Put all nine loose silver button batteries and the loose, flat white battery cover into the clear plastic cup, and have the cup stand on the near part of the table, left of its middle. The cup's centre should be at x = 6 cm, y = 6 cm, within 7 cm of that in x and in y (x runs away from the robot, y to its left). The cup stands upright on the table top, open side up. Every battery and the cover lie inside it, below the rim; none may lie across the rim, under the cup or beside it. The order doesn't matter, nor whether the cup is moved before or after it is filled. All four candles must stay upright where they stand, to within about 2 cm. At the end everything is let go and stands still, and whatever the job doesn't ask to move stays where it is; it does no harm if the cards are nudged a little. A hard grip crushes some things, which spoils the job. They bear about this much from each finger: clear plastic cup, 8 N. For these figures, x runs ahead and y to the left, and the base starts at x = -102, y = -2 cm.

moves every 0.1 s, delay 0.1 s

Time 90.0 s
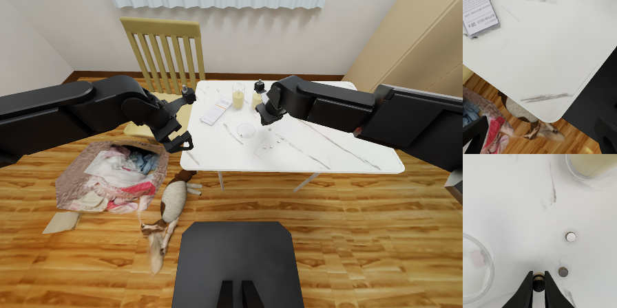C560 R533611346487597521587500550010e605550298 L467593317528594520558500418099e384536273

R493488504503499502500
R494492502
R496495502
R498497501
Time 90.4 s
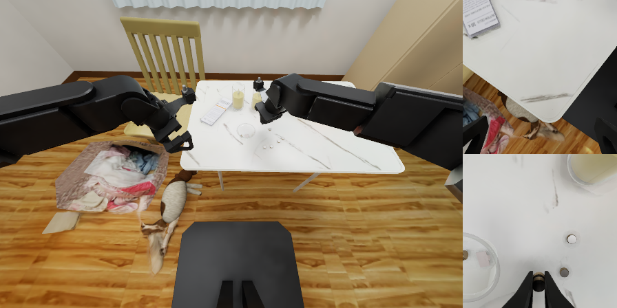C560 R532609347487597522586500551010e604550299 L467593317528594520558500418099e384536273

hold
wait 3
R493497496499493499500
R485496491499487499500
R476494487499485499500
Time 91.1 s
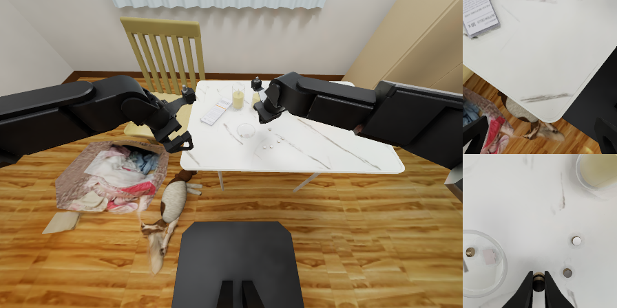C560 R530608346485596522583500556010e604549300 L467593317528594520558500418099e384536273

R470495480498484498500
R479500484498490498500
R481506486499490499500
R480513484498487498500e486495508
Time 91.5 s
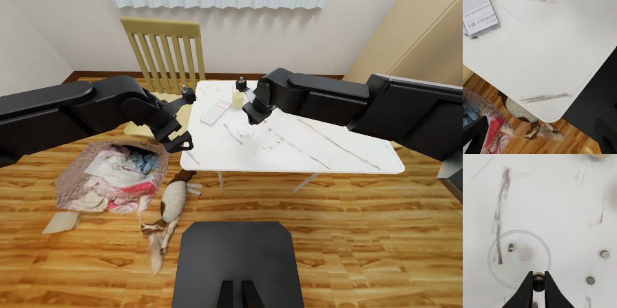C560 R520605341482597518571500570010e599547303 L467593317528594520558500418099e384536273

R484524487498485497500e486497508
R493530494498484497500
R507530502498488496500
R511525504498489495500
